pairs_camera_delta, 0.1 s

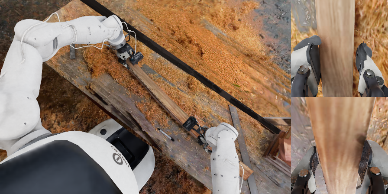R 297 202 862, 1 19 98, 69 -71 13, 58. L -81 -186 936, 33 54 77, -75 65 -12, 44. Camera 959, 0 -19 -98

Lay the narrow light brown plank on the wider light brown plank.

R: position x=-1 y=-2 z=+13 rotation rx=-0.2 ry=-0.1 rz=+0.1 grip=-39 | L: position x=-3 y=-1 z=+14 rotation rx=+0.1 ry=-0.5 rz=-0.1 grip=-44
